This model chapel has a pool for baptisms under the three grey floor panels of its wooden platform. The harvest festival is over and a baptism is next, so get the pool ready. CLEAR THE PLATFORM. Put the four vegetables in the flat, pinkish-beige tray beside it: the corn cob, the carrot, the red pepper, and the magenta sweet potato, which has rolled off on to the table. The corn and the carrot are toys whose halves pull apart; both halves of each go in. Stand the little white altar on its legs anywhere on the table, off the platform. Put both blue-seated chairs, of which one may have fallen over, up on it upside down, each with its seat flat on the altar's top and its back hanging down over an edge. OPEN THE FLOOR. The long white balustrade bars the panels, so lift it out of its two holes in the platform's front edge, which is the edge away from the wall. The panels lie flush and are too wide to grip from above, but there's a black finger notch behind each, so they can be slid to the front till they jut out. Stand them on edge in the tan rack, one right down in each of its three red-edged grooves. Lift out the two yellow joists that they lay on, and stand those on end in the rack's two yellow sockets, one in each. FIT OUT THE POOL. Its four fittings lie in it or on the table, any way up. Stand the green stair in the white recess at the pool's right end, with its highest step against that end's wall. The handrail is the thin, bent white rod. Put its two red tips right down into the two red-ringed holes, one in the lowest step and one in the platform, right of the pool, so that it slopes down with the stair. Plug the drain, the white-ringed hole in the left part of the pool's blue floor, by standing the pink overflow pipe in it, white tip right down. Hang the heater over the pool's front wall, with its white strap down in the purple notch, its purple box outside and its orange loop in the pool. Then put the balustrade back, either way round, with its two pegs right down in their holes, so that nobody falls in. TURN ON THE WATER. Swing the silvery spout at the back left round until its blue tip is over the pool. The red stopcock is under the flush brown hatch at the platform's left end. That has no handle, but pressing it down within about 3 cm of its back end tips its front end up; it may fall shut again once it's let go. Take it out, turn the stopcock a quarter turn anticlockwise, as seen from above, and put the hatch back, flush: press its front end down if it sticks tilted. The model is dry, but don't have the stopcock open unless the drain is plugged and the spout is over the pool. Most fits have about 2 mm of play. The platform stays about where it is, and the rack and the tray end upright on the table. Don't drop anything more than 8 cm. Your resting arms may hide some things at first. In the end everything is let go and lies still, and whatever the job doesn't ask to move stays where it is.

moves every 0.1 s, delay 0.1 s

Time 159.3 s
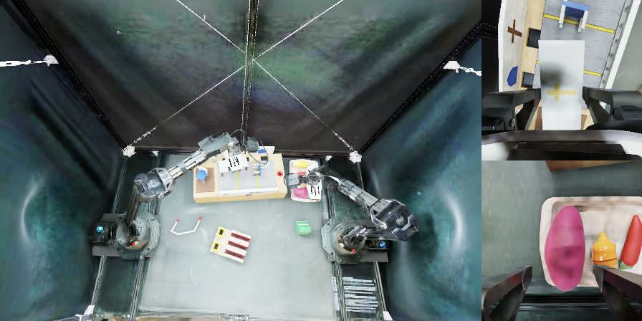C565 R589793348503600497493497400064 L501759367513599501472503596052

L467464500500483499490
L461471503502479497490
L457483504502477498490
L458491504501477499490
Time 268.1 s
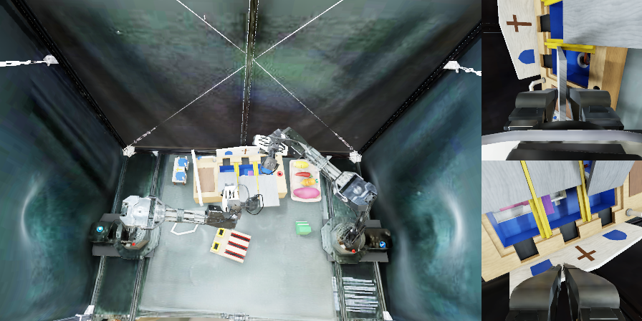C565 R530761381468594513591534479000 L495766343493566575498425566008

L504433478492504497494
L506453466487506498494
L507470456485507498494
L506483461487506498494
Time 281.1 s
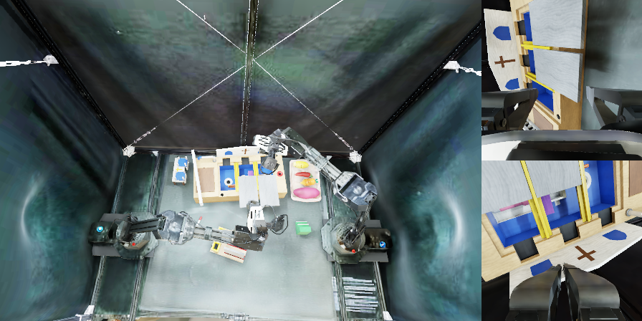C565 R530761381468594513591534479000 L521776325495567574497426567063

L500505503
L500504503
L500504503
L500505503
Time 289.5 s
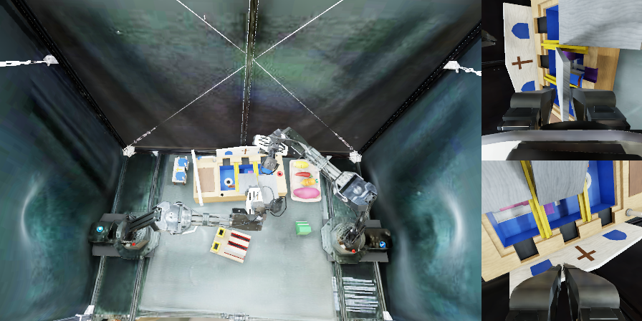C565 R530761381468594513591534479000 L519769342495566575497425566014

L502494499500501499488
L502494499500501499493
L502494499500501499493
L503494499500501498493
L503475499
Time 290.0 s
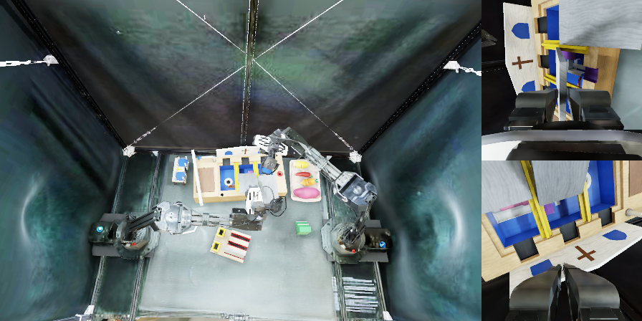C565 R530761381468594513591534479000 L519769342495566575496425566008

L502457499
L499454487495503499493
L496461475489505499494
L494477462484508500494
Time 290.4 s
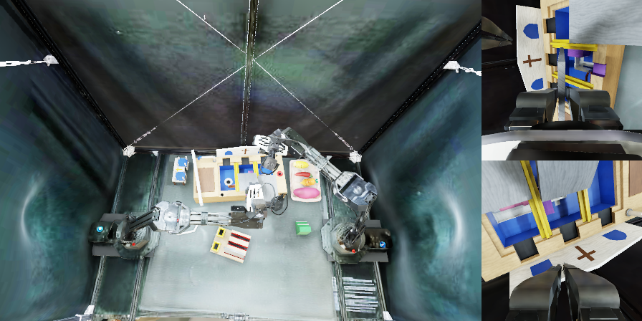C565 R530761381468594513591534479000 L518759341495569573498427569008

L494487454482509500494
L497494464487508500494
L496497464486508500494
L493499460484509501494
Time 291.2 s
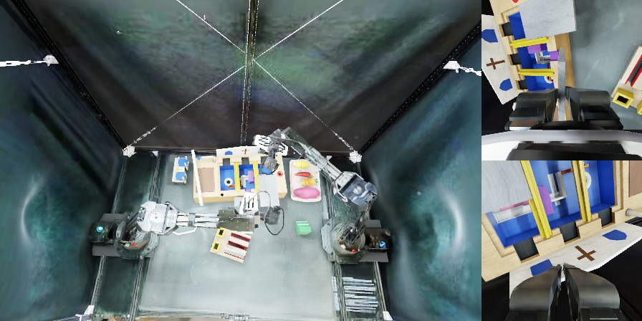C565 R530761381468594513591534479000 L513755319501589545509455589008

L494499464486509501494
L492500459484510502494
L494499467487508501494
L494499464486508502494
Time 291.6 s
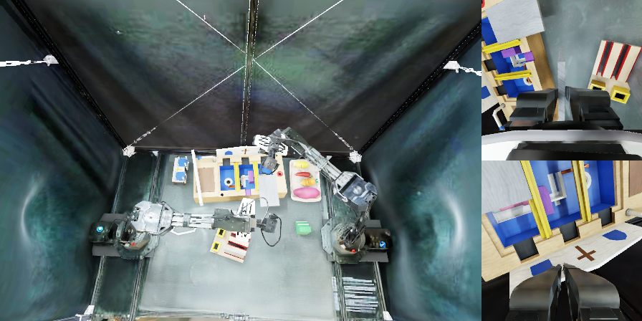C565 R530761381468594513591534479000 L511755308502596529517471594008

L492500460484509502494
L494500466487508501494
L494499467488508501494
L494500468488508501494
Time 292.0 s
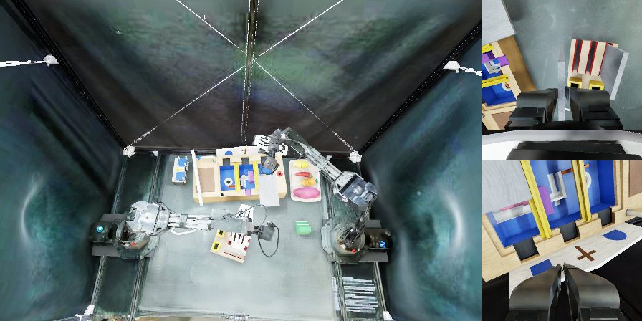C565 R530761381468594513591534479000 L508756298501599514523486596008

L494500468487508501494
L496500474490507500494
L498505481493505500494
L499508486496504500494
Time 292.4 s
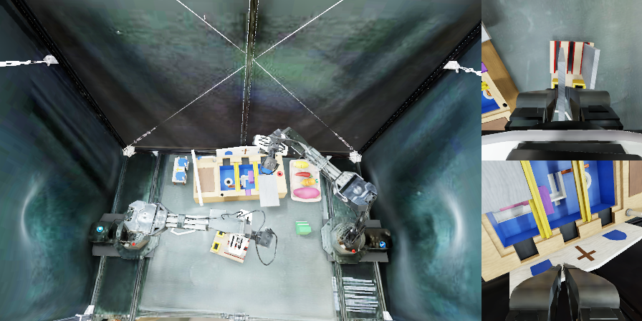C565 R530761381468594513591534479000 L506756291500600502528498596008

L500510489497504500494
L500508490497504499494
L500508490497503499494
L500508490498503499494
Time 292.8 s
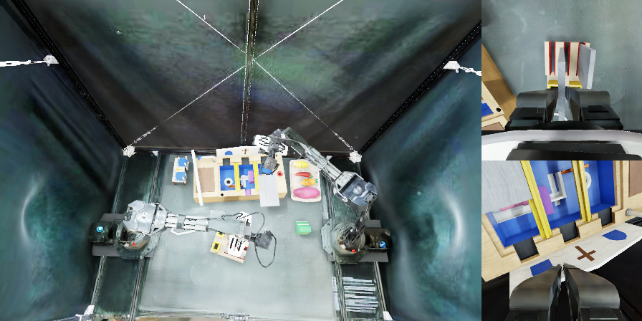C565 R530761381468594513591534479000 L506759290500600500529500596008

L501508491498503500494
L501506491498503500494
L501503492498503500494
L501502492498503499494
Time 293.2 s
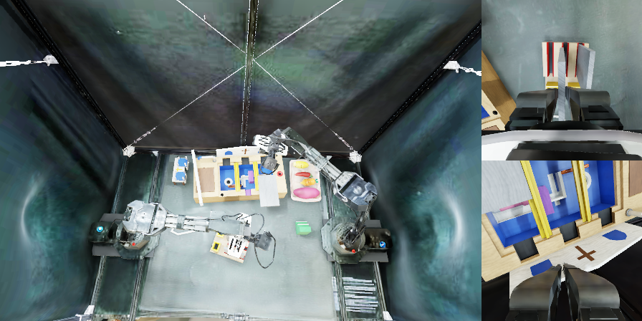C565 R530761381468594513591534479000 L506761289500600499529501596008

L501502493498503499494
L501501493499503499494
L500500493499503500494
L500499493499503500494
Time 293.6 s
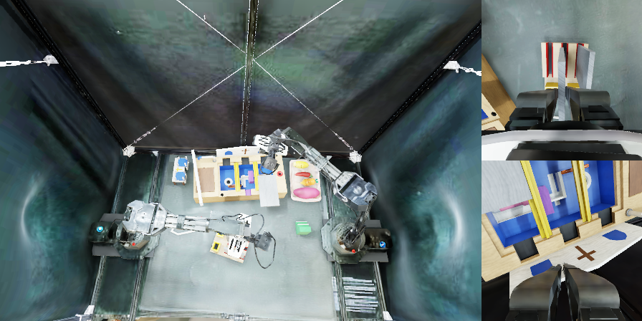C565 R530761381468594513591534479000 L506762289500600499529501596008

L500499493499503499494
L501499493499503499494
L501499492498503499494
L501499493498503499494
L501498493499503499494
L501499493499503500494
L501499493499503500494
L501499493499503499494
L502500493499503499494
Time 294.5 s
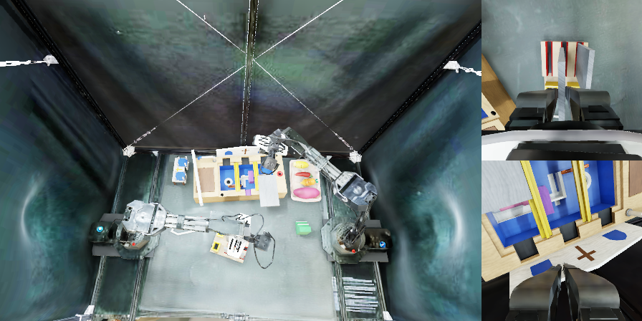C565 R530761381468594513591534479000 L505762289499600499530501596008

L502499493499503499494
L502499492498503499494
L502499492498503499494
L502499493499503499494
L502499493499503499494
L502499493499503499494
L502499493499503499494
L502499493499503499494
L502499493498503499494
L502499493498503499494
L501499494
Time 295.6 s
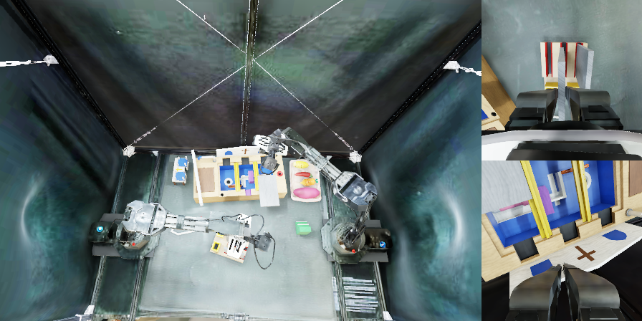C565 R530761381468594513591534479000 L506762288500600499530502595008

L501499496
L501499496
L501503495
L502508494
L501511494
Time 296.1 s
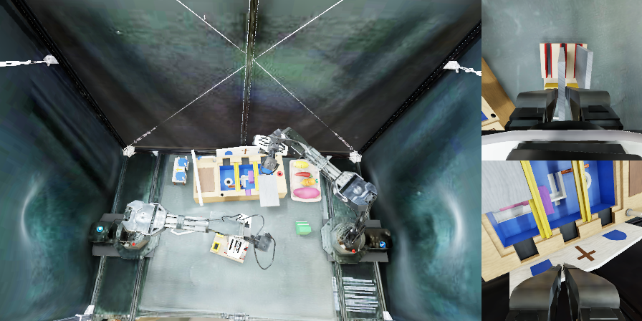C565 R530761381468594513591534479000 L506763288500600498531502595008

L500513494
L500514495
L500515496
L500517496
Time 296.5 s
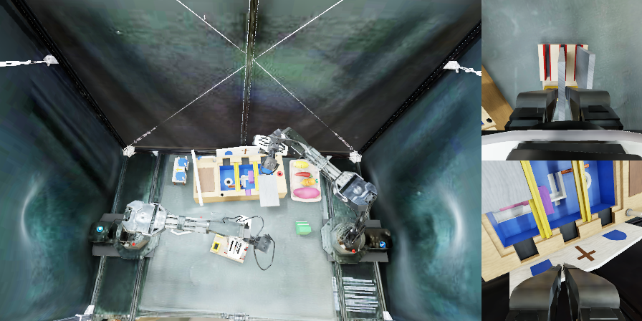C565 R530761381468594513591534479000 L506767288500600498531502595008

L500516496
L500515496
L500510496
L500509496
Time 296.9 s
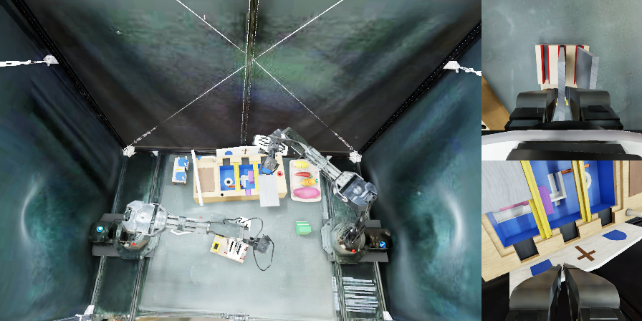C565 R530761381468594513591534479000 L506772288501600498531502595008

L500510496
L500511496
L500512496
L500511497
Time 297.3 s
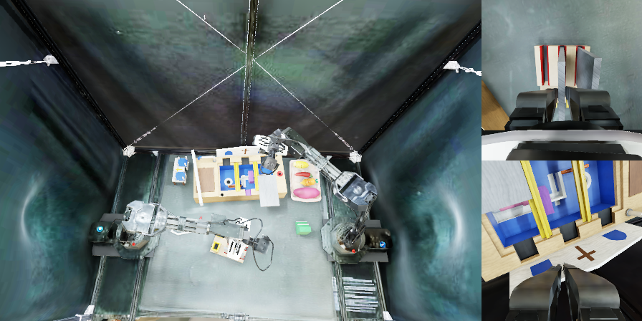C565 R530761381468594513591534479000 L506774288501600498531502595008

L500510497
L500508497
L499507497
L499507497
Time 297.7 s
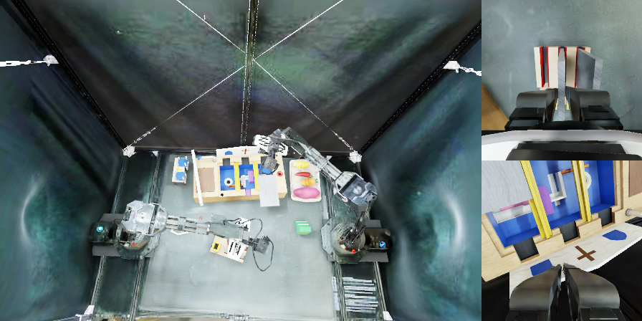C565 R530761381468594513591534479000 L506775287502600497531502595008

L499508497
L499508497
L499508497
L499508497
L499508497
L498507497
L498506498
L498506498
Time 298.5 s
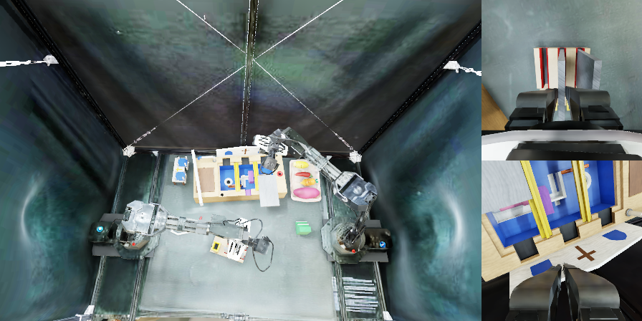C565 R530761381468594513591534479000 L507775287503600497532502595008

L498506498
L498506498
L498507498
L498506499
L498506498
L498506499
L498506499
L498506498
L498506499500500502518
L497506499500500502518
L498506498500500502514
L500504498
L500503498
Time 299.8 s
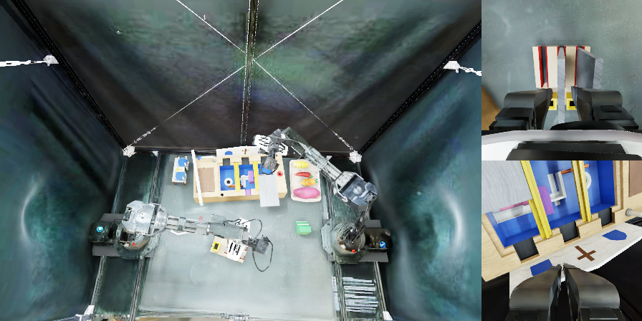C565 R530761381468594513591534479000 L506776287501600498532502595024

L500502498
L500502498
L501487498
L501472498
L502468498
L502472509502505501500
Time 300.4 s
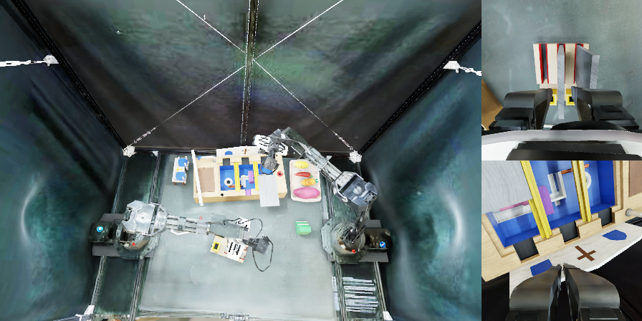C565 R530761381468594513591534479000 L505772287499600498532502595024

L502476519505510503500
L503487530507514505505
L504498539509515506505
L503504543510516506505
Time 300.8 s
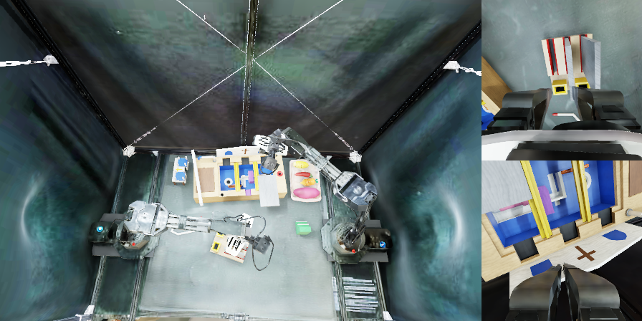C565 R530761381468594513591534479000 L505765293495600504546499589027

L503505543510516506500
L503504542509517506500
L503505541509517506500
L503505541510516506506
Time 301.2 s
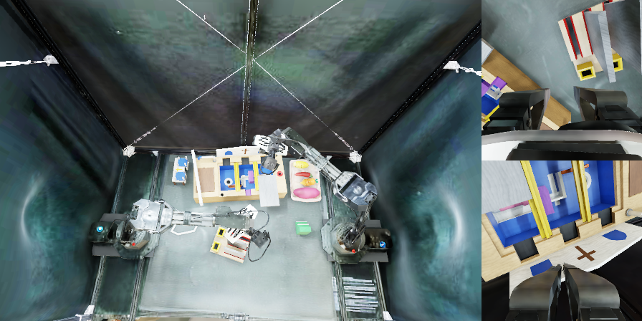C565 R530761381468594513591534479000 L506767307489598517565494576030

L503506541510516506506
L502507542510517507506
L500508543510517508500
L500508543510516507500
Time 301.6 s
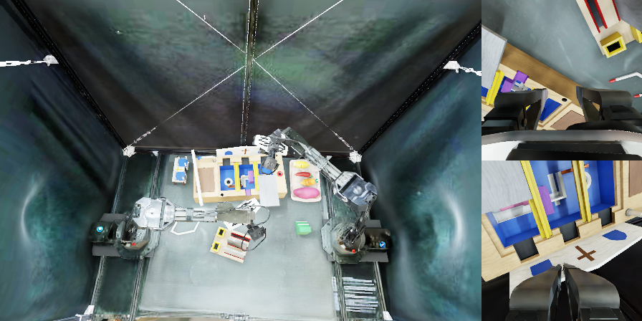C565 R530761381468594513591534479000 L506769320487594530581492558037

L500508543510516507500
L500508542510517507506
L500507542510517507506
L500506543510517507506
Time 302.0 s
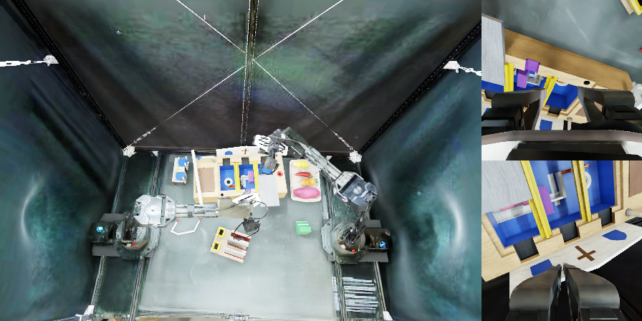C565 R530761381468594513591534479000 L507771334487589543592495538041

L500505543510516506500
L500504543510517506500
L500502543510517506500
R501503492502505502514 L486499536502507502500
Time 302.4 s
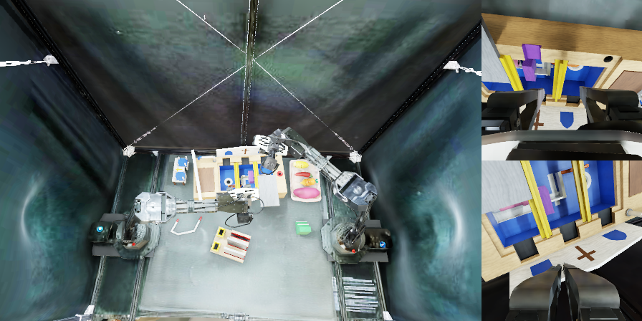C565 R530761381468594513591534479000 L507775347491583555599501515045

R503505484504510503508 L473495529494497499500
R502502479505512505505 L465493525490492497500
R503500477506512506500 L463495524489491497500
R504502478506512506505 L463496521488490496500
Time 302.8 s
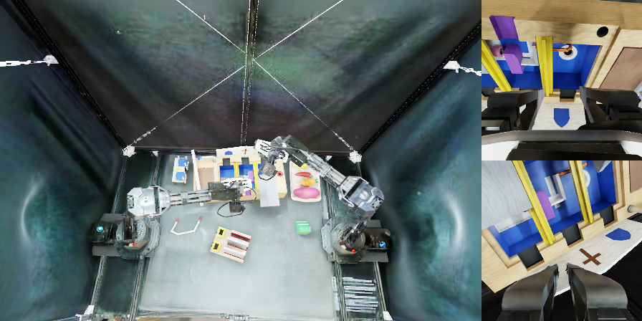C565 R531764376467592520587538470007 L498776357490586550599503516045

R504502479506512506505 L464497520487490497500
R505503479506512505509 L463497521487490497500
R505504478506512505507 L463497521487490497500
R504504478506512505500 L463497520488490497500
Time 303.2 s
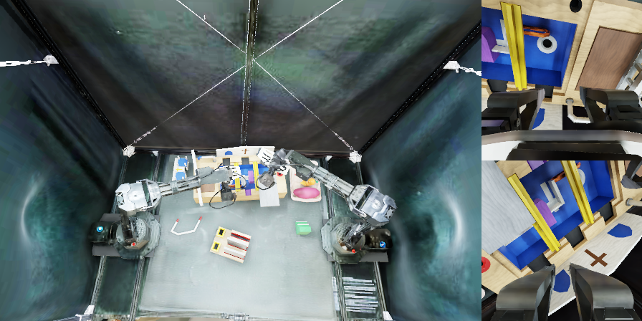C565 R532765369465588531579546459015 L486775364488593535597503526045

R505505475507514506507 L476497513492493498500
R506506472507516507506 L488497505496497499500
R506507469508516507510 L497498499
R506508469509516506507 L499497499
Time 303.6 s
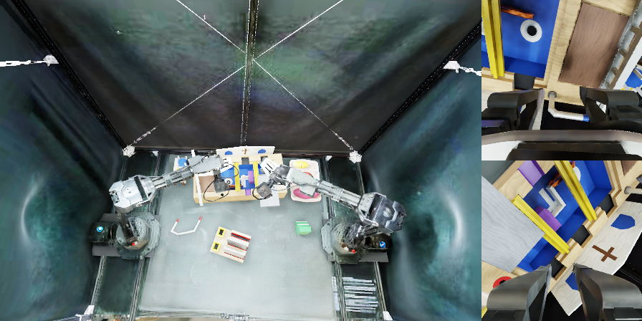C565 R534767361467583545565554447024 L479775369487596526594504533045

R507508469510516506510 L500497499
R507508470510516506507 L500497499
R507508470510516506510 L500497499
R507507471510516506507 L500497499
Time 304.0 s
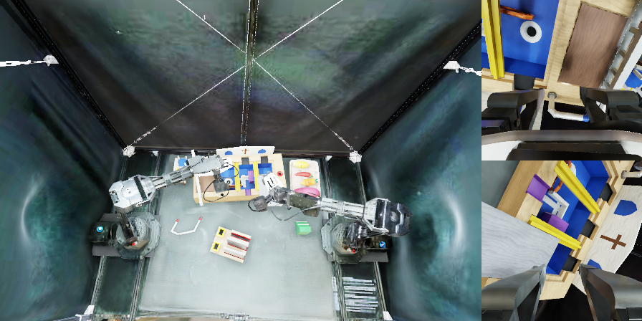C565 R536770350472575560545565439035 L479775368487596526595504532045

R507508471510516505509 L500498498
R508509471509517505506 L500498499
R508512471509518504510
R509512471509518504507
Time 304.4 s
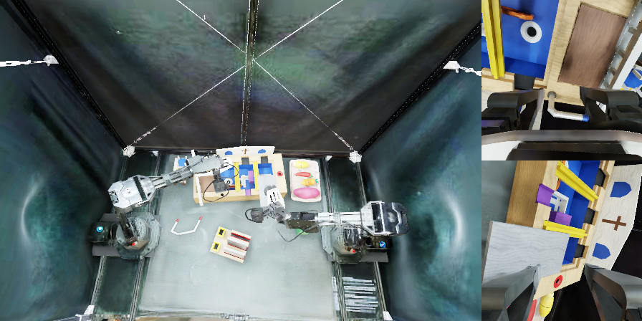C565 R538771340480566572524575438046 L478775368487596526595504532045

R508512472509517504509
R506509474508515504506
R503506481507512504500
R500509489505507503500
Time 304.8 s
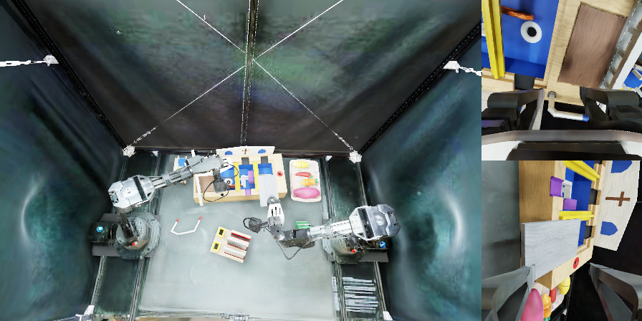C565 R541775330492559581508581442056 L478775368488596526595504532045

R499512494503504502500
R498512497502502501500
R498510498
R498509499502501500500
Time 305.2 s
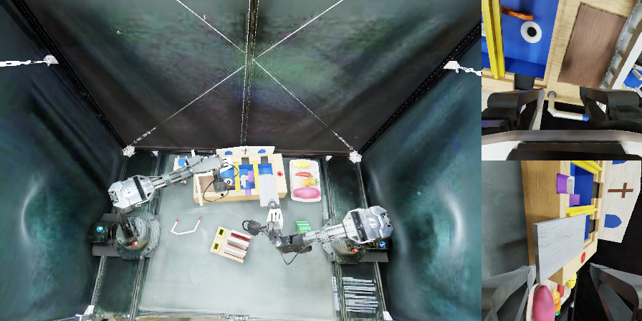C565 R542778328496557582502582444056 L478775368488596526595504532045

R499509498
R499509499502501500500
R499509498
R500507500
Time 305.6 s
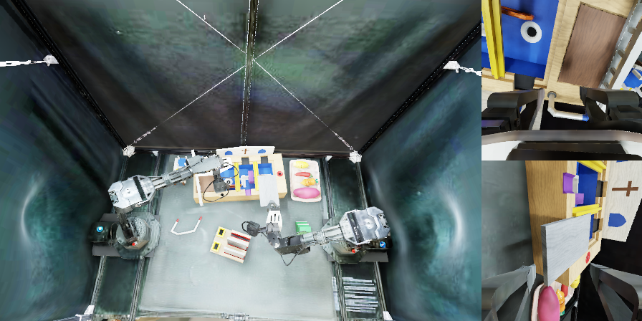C565 R541781327497556583501583444056 L478775368488596526595504532045

R499504500
R499502501
hold
hold
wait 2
